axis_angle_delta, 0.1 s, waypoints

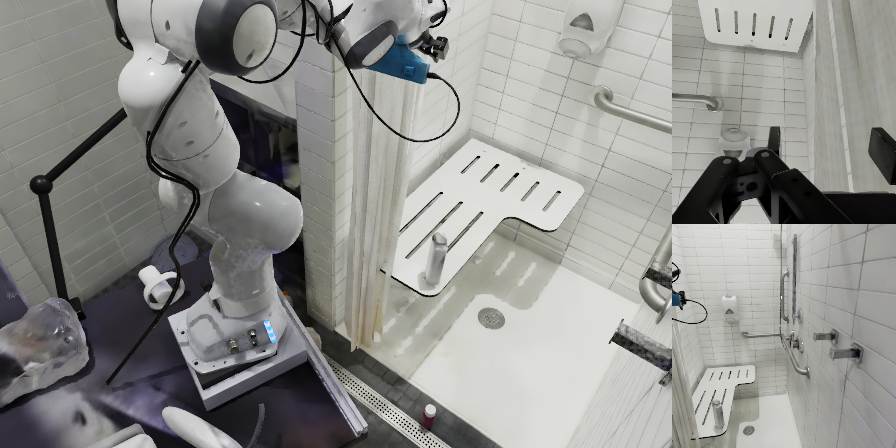R 544 213 825, 62 36 -70, -49 87 1, 63. Camera -172 -637 1370, 36 62 -70, 86 -50 0

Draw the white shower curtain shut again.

position: 2.6 1.4 -0.3; rotation: -0.30 -0.50 0.81 1.1; gripper: 6.3
